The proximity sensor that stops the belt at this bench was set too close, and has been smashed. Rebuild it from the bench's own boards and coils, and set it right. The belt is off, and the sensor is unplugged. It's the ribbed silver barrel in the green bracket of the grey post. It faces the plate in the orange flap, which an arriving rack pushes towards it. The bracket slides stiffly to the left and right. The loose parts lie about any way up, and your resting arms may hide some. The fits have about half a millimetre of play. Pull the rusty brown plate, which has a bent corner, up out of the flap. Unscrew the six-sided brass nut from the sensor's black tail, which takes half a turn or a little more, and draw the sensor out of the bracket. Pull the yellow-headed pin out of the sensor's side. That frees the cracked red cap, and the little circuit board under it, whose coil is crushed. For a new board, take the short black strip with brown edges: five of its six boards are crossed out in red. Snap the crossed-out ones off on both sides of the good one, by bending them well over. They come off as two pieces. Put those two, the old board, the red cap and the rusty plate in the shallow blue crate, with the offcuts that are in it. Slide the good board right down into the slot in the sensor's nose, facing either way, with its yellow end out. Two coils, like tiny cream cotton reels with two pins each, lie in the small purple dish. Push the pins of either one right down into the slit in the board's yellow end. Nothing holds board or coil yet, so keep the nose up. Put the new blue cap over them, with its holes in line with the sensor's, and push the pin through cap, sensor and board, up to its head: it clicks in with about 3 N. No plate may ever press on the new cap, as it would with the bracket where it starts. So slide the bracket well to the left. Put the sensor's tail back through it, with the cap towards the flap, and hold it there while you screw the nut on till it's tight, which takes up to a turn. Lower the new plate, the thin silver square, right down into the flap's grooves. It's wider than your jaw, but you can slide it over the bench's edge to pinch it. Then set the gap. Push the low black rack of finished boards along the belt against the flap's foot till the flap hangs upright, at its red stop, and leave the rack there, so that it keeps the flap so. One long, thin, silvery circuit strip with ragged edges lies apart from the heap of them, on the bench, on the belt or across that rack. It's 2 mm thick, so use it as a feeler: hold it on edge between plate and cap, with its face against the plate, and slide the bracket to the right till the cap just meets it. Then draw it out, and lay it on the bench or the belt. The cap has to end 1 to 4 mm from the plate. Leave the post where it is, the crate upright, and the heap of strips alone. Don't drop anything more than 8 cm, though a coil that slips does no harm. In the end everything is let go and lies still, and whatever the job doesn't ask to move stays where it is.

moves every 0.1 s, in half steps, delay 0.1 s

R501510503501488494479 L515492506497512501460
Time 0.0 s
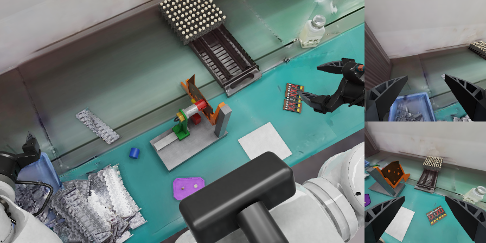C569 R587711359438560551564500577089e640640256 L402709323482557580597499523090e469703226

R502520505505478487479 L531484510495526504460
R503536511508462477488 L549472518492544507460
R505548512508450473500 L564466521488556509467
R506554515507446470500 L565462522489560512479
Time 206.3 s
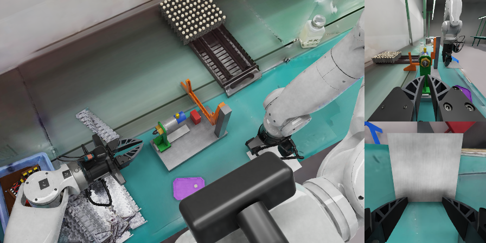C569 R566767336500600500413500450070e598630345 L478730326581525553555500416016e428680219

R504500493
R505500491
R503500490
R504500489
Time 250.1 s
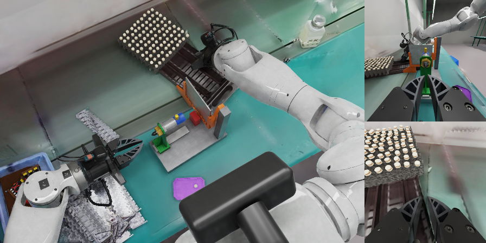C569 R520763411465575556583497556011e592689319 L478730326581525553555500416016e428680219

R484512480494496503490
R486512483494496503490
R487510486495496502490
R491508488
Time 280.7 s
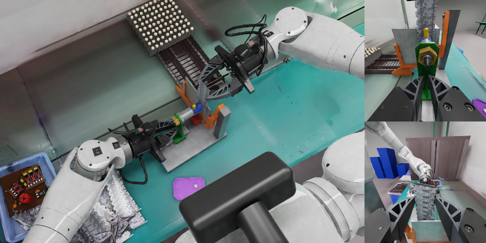C569 R517707350418522447446501584040e615656330 L502742341576542549554501416016e431682238

L504502502
L501502503
hold
hold
L501502503
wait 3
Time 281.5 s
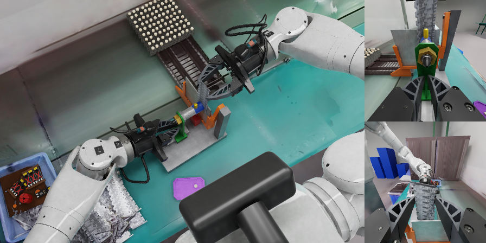C569 R518707351418522447446501584040e615656330 L503742342577542549554500416016e431683239

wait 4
L500500500
hold
L498500499
L496498498
hold
hold
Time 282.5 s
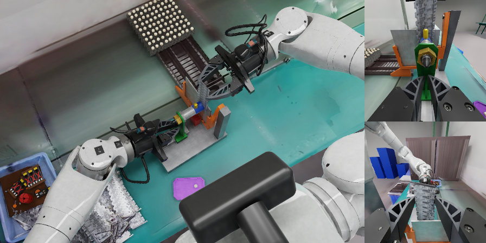C569 R518707351418522447446501584040e615656330 L503742341577542549554500416016e431682239

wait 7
R500496500 L489502494
R500492500 L481502489
R500478500 L469498481
R501466503 L463494475
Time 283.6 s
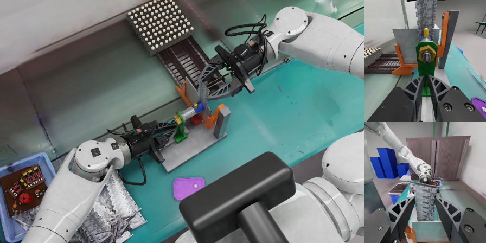C569 R517706350418522447446501584040e616656330 L499741339577542549554501416016e429681236

R501456503 L458492472
R501456503 L456492471
R501448503 L456494471
R502442501 L456494471
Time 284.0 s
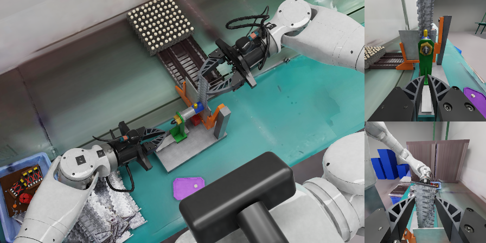C569 R517697350418521447446502584040e618652329 L491740334577542549554501416016e426678232

R506426501505500498490 L476496482
R512416500507500495490 L492500493e503504490
R548420492523500483490
R583434482538498473490 L503502499
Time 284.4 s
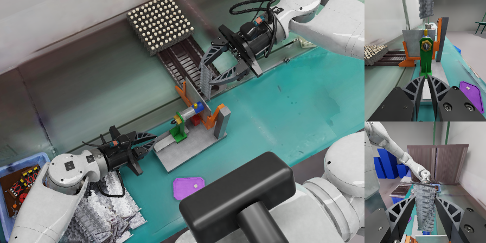C569 R521683349420530448445499584040e624644325 L487739332576542549554501416016e425676229

R612468475541498470490
R624502470537498470490
R632518468535498469490
R632516468535496469490
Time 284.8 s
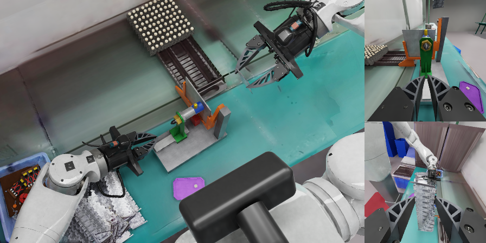C569 R545681344431559459442488580040e636630309 L487739332576542549554501416016e425677228

R617544471535494465490
R600570475537492461490
R561600481532490463490
R529622489529490464490
